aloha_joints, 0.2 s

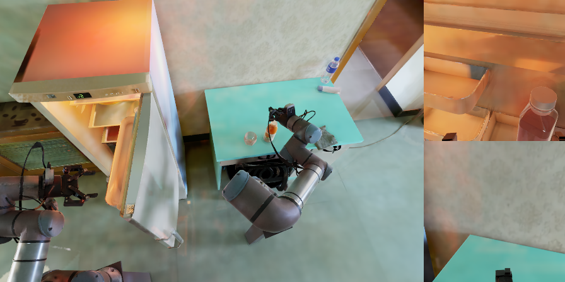R joints 26 -114 138 -148 -33 -230, 472 -604 347, 88 9 -46, 11 -99 1, 0. L joints 69 -120 111 -107 -141 -121, 289 260 502, -1 -82 -57, -100 2 0, 87. Camera -138 -43 1331, 47 -17 -86, -35 -94 0
[1.206, -2.095, 1.940, -1.871, -2.462, -2.118, 0.99, 0.458, -1.994, 2.412, -2.589, -0.583, -4.023, 0.01]

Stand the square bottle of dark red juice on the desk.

[1.262, -2.128, 2.047, -1.880, -2.523, -2.031, 1.00, 0.458, -1.994, 2.412, -2.589, -0.583, -4.023, 0.00]
